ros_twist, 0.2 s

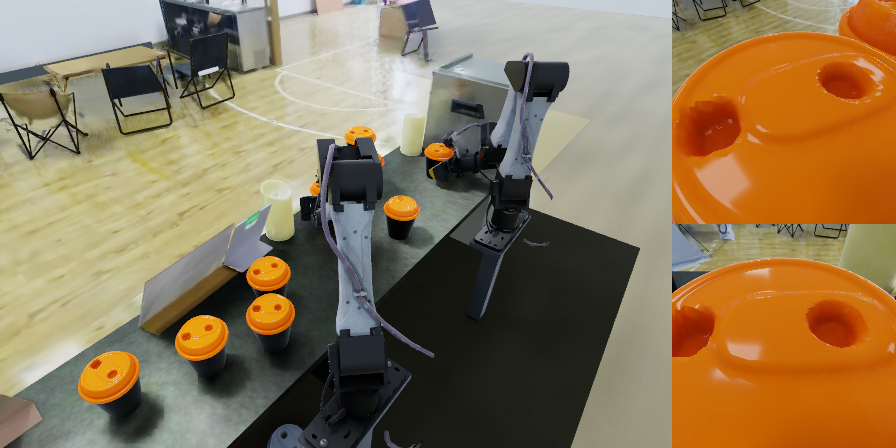R 268 -458 35, 89 4 -45, 4 -100 0, 71. L 396 -73 38, 66 -59 -47, -67 -74 0, 93. Camera -196 606 663, 51 -61 -61, -77 -64 0

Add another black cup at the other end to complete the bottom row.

right_twist: {linear: {x: 0.004, y: 0.006, z: 0.075}, angular: {x: 0.02, y: -0.13, z: 0.07}}
right_gripper: {position: 0.069}
left_twist: {linear: {x: -0.063, y: 0.061, z: 0.088}, angular: {x: 0.00, y: 0.00, z: 0.00}}
left_gripper: {position: 0.094}
